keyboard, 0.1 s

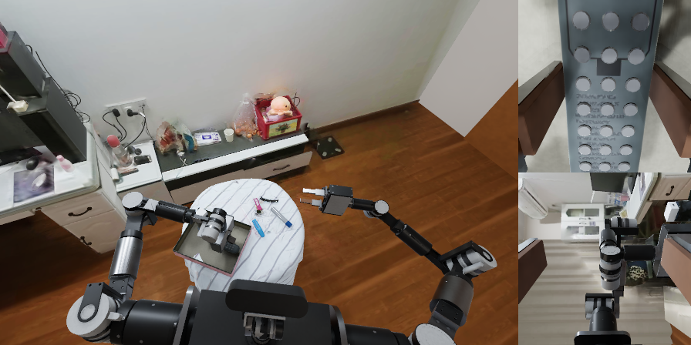R 203 825 540, -99 0 16, 0 100 0, 62. L -127 1131 465, 0 100 0, -34 0 -94, 42. Camera 1165, 2 78 62, 100 -3 0

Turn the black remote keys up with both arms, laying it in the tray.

R> x1 L> f4 x42
